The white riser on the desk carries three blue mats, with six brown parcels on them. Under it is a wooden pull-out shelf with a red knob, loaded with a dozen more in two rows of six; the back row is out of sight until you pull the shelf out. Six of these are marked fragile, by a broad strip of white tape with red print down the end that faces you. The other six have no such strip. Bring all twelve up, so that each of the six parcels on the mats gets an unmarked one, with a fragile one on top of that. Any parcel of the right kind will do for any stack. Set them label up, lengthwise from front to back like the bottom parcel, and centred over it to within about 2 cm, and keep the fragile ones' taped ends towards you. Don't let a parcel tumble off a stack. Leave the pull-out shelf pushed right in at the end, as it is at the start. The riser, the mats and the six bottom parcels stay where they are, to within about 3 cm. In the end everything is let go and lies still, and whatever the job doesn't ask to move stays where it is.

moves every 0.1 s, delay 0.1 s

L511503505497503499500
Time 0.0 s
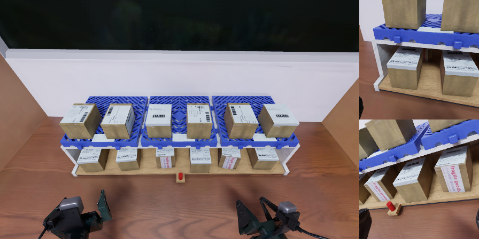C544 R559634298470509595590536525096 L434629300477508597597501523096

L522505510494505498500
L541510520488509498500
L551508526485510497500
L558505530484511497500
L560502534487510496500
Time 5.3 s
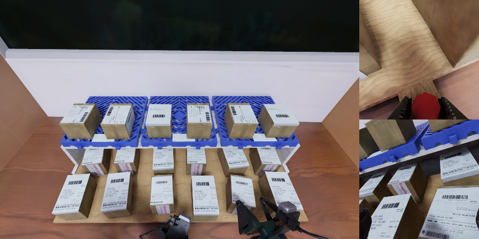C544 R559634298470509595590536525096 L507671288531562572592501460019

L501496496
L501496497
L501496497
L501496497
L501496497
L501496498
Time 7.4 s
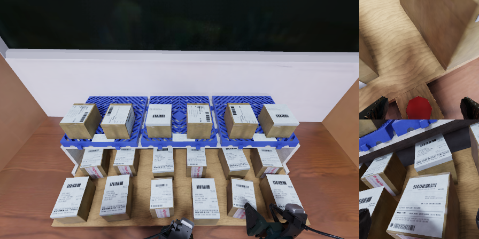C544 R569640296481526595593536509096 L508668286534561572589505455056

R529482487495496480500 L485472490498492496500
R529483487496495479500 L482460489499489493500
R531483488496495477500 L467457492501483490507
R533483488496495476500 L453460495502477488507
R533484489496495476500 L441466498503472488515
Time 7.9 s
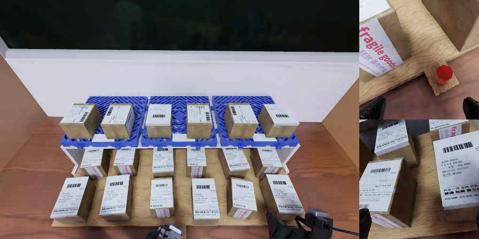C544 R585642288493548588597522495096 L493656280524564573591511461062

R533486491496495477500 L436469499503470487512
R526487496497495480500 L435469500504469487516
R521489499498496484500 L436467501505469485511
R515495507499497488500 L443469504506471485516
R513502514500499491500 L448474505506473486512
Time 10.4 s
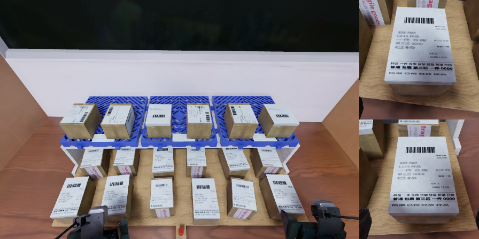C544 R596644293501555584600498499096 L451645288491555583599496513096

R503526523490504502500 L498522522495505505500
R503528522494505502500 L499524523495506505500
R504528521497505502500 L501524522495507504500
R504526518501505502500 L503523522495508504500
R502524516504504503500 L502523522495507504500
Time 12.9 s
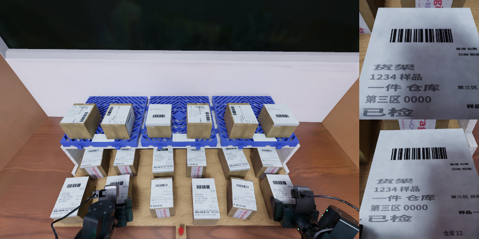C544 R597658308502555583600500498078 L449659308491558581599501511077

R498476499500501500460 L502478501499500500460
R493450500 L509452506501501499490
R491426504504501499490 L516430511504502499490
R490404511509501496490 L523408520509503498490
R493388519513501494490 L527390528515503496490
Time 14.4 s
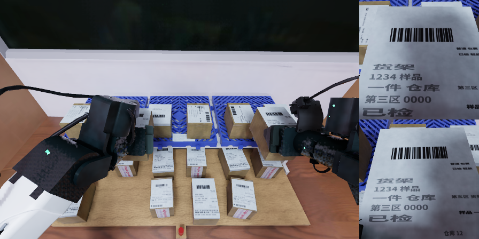C544 R572586332496560580600501504077 L476588334502561580600501497077

R486454569507505500490 L520453569510499499490
R487463569508505500490 L516462569509499499490
R491477558507505500490 L510477560507498499490
R492486548507504500490 L506487551506498499490
R497496530507503500490 L502497532504499499490
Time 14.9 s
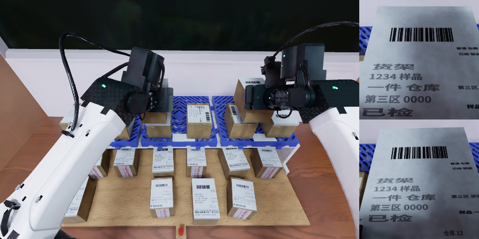C544 R565583359498562579600500503077 L485585359501560580600501497077

R500501518508503500490 L500502520503499499490
R502503507508503500490 L497500510504499498490
R503508498506502499490 L496502506505499498490
R503497493507502500490 L495507502504499499490
R504499490505501500490 L493502498505498499490
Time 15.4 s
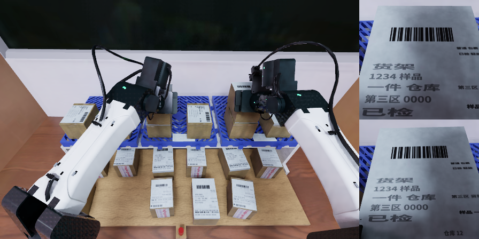C544 R564594367499559581600500501077 L487595367502563578600501497077

R503497492504501499490 L493500496503499500490
R503496493 L493498497
R503496494 L494497497
R503497495 L494497497
R503496495 L494497498
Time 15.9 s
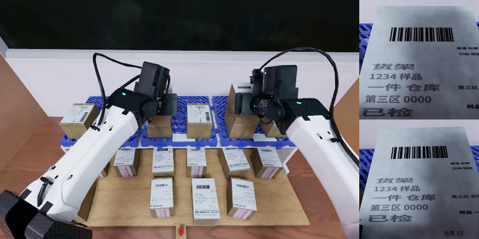C544 R564594366499556583600500501077 L487596367503560580600500497077

R503496496 L494497498
R503497497 L494497498
R503496498 L495497499
R502496498 L495498499
R502497499 L496497500
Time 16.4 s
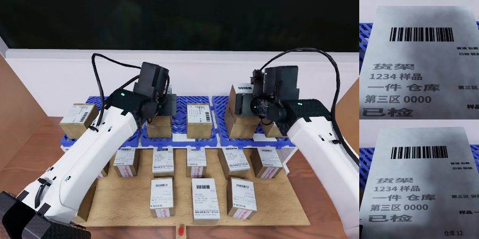C544 R564594365500556583600500500077 L486595366502560580600500497077

R502496499 L496497500
R501496500 L497497500
R501497500 L498497500
R501497500 L498497500
R501497500 L498497500
R500497500 L498497500
R500497500 L498497500
R500497500 L498497501
R500497500 L499498501
R500497500 L500498501
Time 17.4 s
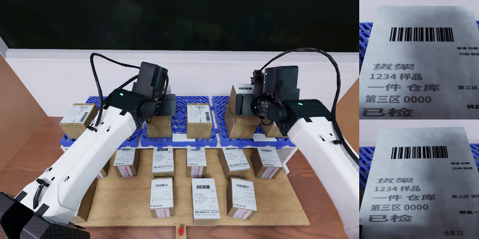C544 R565594365500556583600500500078 L485595366502560580600501497077

R500497501 L500498501
R500497501 L500498501
R499497501 L500498501
R499497500 L500498501
R500497501
R500497501
R499497500 L501498501
R499497500 L501498501
R499498501 L502498500
R500498501 L502498500
R500497500500500501519 L502498500501500499521
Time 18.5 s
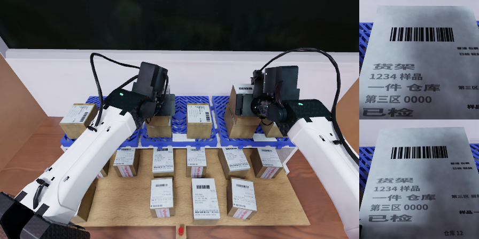C544 R565594365500556583600500500078 L485595366501560580600501498077

R499497500500500501519 L502498500501500499520
R499497501500500501516 L502498500501500499517
R499502501 L505499500
R498509491 L508500489500502498500
R497510480 L510500479
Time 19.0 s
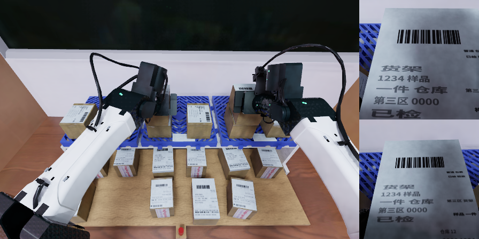C544 R565591365500554584600500500096 L484595367499559581600502500096

R498511463 L509502463
R498510454 L509506453
R497515449 L509512448
R497520448497501500500 L509516447
R495536444497503500500 L509530443499499499500
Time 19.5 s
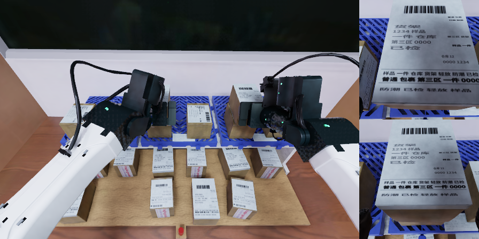C544 R564589347500553585600499501096 L484591351500557582600501498096

R495548441497505501500 L510541439500498499500
R495558439497506501500 L510553437500497500500
R496561441497508501500 L508557438501496501500
R497564442497509501500 L506560440502495501500
R498565444498510501500 L504561441503494501500
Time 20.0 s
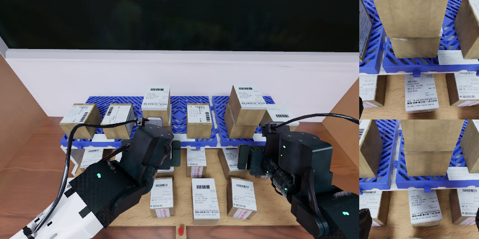C544 R560603320501550587600499499096 L488604325503553585600500497096

R500565445498511501500 L502560443504492501500
R502564445499512500500 L501559443504491501500
R504564447499514500500 L499557447505491500500
R507563451500515499500 L497556449507491499500
R512552470501516500500 L493550466506491499500
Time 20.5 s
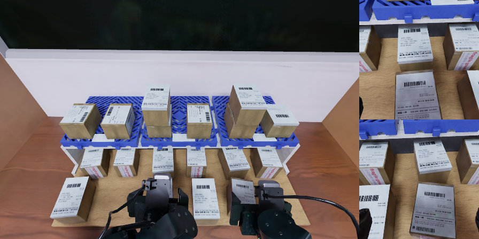C544 R554626295501549587600499499096 L492625300501548588600503498096

R516542487504517501500 L493546482506491498500
R517534504503515501500 L492541499504493500500
R514533514502510499500 L492539507502496502500
R512526510499506496500 L491530505500498505500
R509526502494501491500 L488525501498499510500
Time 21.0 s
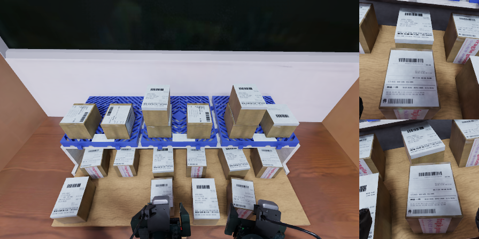C544 R556637293510543590599508485096 L493637296498542591600493505096

R504522498493499492500 L491520498497500509500
R504521498494500494500 L492519498498500508500
R504520498494500495500 L492518498498500508500
R504520498494500495500 L491519497498500508500
R503515498495500496500 L493514498498500506500
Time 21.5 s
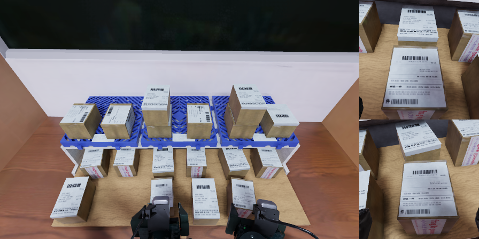C544 R557640293512545589599503485096 L492640296496542591600497505096

R502509499497500497500 L496507499499500503500
R501505499 L498503500
R501503499 L499502500
hold
hold
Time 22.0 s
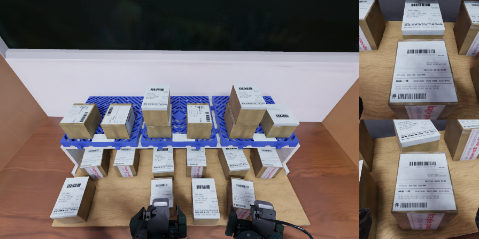C544 R558643293513547587599500485096 L490642296495543590600501505096

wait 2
R503506507 L501505505500499500500
R506512515 L501511511
R507520522499500499500 L500516513
R504525524497497497500 L498518512498500503500
R501528524496496497500 L500514506497501503500
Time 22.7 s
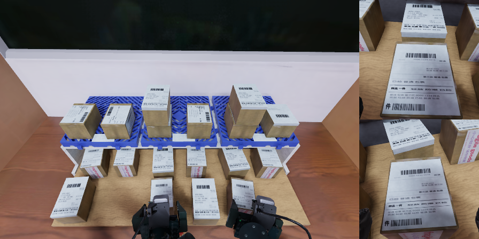C544 R561647300517544588598503479096 L490645301492541591600499509096

R499528523496495497500 L501509502497502503500
R498525521496494498500 L503504499498503501500
R498523519496494498500 L503502499
R496514512497495498500 L502502499
R496507505498496499500 L503502499
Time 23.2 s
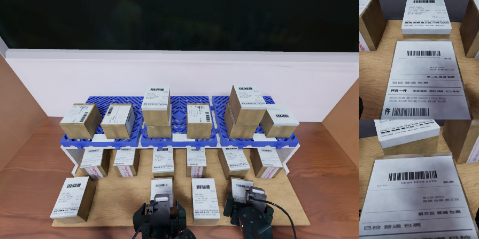C544 R562656308517547586598500480096 L490647301492542590600502508096

R496499503500497500500 L502501499
R497496503
R498496503 L501505504
R498496503 L500510509
R498496502 L498517512
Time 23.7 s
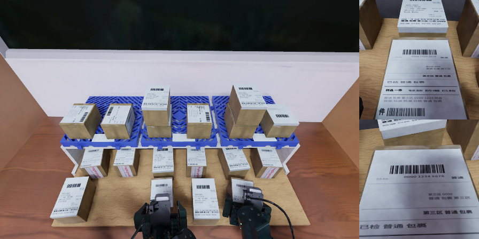C544 R562658309516549586599498483096 L491648303494542591600498507096

R498496502 L496522513498500504500
R499496502 L497524514498501505500
R499496502 L497524514498501504500
R499496502 L497523512497502505500
R500497502 L497522511497502505500
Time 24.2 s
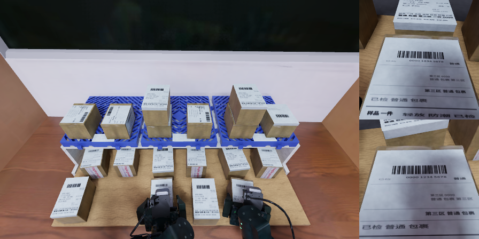C544 R561658309515549586599498484096 L490655309493541591600498508096

R500497502 L499515506498502504500
R500498501 L499510502498502503500
L500505500
L500503500
L500503499
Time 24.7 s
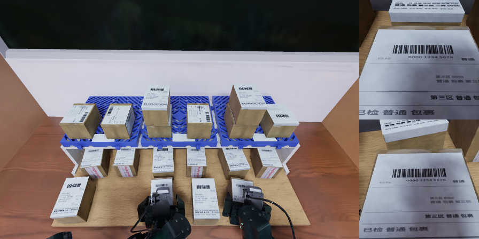C544 R561657309515548586599499484096 L490659311494543590600500507096

L500503500
L500502500
hold
hold
hold
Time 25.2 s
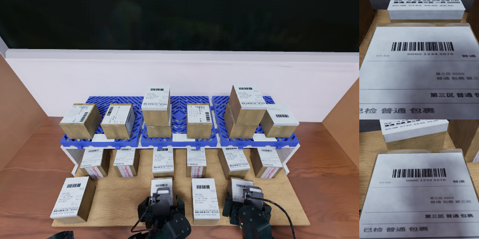C544 R561657309515548586599499484096 L489660311494543590600501506096

R499499500500500500460 L500500500500499500460
R499499501500500500460 L500500500500499500460
R500499500500500500460 L501500500500500500460
R500499500500500500460 L501500500500500500460
R500489500501500500460 L501489499500500500460
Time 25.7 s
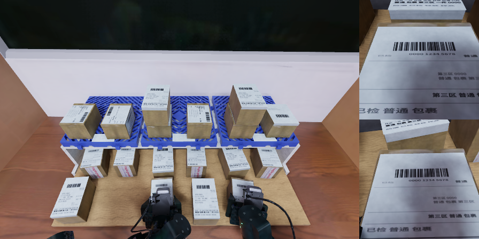C544 R561657309514548586599499484075 L489660311494543590600501507075

R500478500501500500460 L501478499499500500460
R501455502502499501490 L501458497
R500433506504497502490 L503441496502501497490
R499411512509496504490 L508421499506501492490
R497403514510495504490 L513405503510501489490
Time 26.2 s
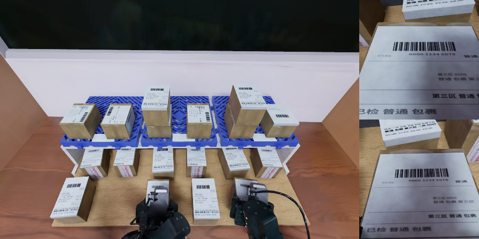C544 R563647307515554583599496485075 L485654307490551585599512505075

R497407513508495502490 L512397506511501488490
R497412512507495501490 L509396507510501490490
R498413513507495501490 L507396511509502492490
R498414515506495501490 L504396513509502493490
R498415517506495501490 L500397517510502493490
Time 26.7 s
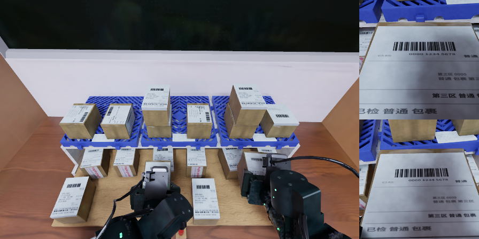C544 R563609311509551586600498490076 L489619309495549587600507502075

R497416519506494501490 L497397519510502494490
R497417521507494501490 L495399523510502495490
R497419524507494501490 L496403526510503497490
R497422530508494501490 L497411531509503498490
R497424536509494500490 L497415535509504499490
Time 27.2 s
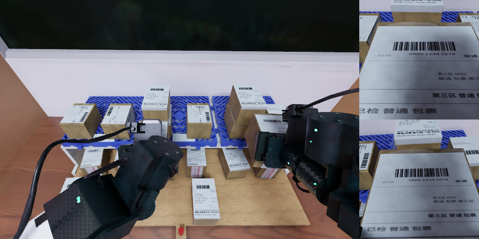C544 R563580319505548588600499494076 L488588319497544590600502502075

R497433546509495500490 L496420543510504499490
R498440553510495500490 L496425548511504499490
R498456561510496500490 L496438556510504499490
R499468566510496500490 L497448561510505499490
R499482564508496500490 L498463560509505500490
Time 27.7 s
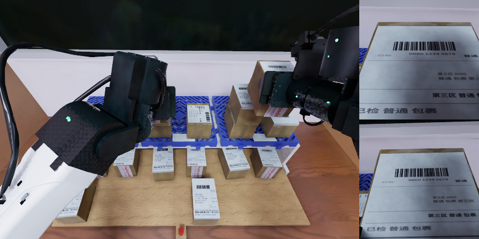C544 R564556341503538592600500497075 L486564342497537593600502502075

R499489560507497500490 L500472556509505500490
R498500548504497500490 L501482545507505499490
R498505540503498500490 L501486536505504498490
R499511528500498500490 L500492522503503497490
R500513521498498501490 L500496512501503497490
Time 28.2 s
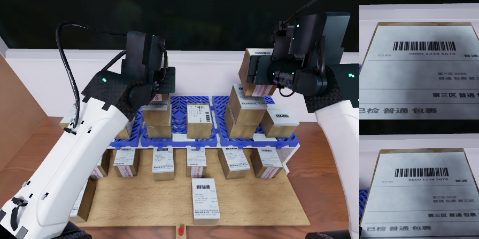C544 R564561364502539592600499499076 L486569368498540592600504500075

R500514512497499501490 L500497503500502497490
R500514507495499501490 L500497499500502496490
R500514504495499501490 L500496498501501496490
R499515506495499501490 L500501497500501496490
R500507506 L500500497500500496490
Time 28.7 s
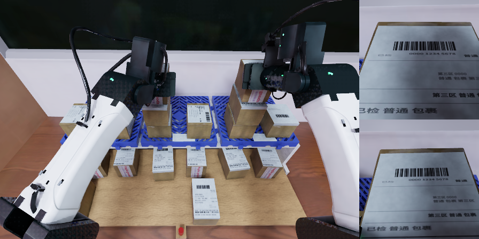C544 R564569367501548588600499499076 L486575369500544590600504499075

R500500504 L499499496
R500496503 L499498496
R500496503 L499498496
R500497503 L499498496
R500496503 L499498496
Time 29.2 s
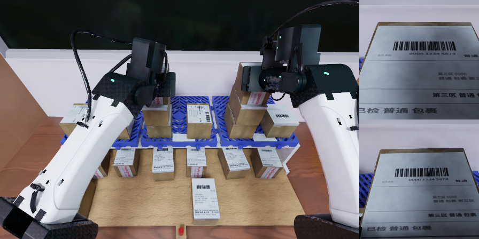C544 R564571367501550587600499499076 L486575370500544590600502499075

R500497503 L499498496
R500497503 L500497496
R500497502 L500497497
R500497501 L500497497
R500497501 L500497497
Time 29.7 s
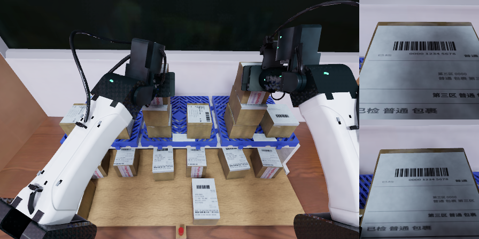C544 R564571368500549587600499500076 L485575369500544590600501499075

R500498500 L500497497
L501497498
L500498498
L500498499
L501498499
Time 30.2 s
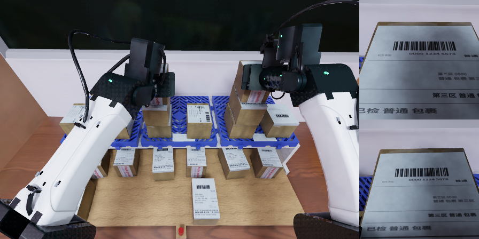C544 R564570368500548588600499500076 L485575369500545589600501499075

L500498500
L500498500
L501498500
L501498500
L500498500
L500498500
L500498500
R500498499 L500498500
R500497499 L500498500
R500497499 L500498500
R500497499500500500522 L500498500501500500522
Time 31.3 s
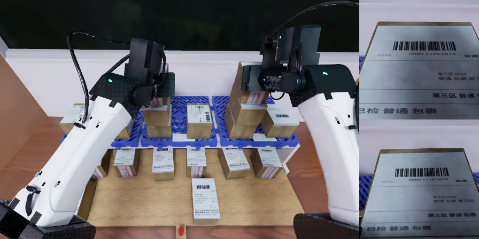C544 R564571368500549587600500500076 L485575369500545589600501499075

R500497499500500500522 L500498500501500500522
R500497499500500500518 L500498500501500500518
R500505500 L500499500
R499508490 L502500490
R497507480 L504501480
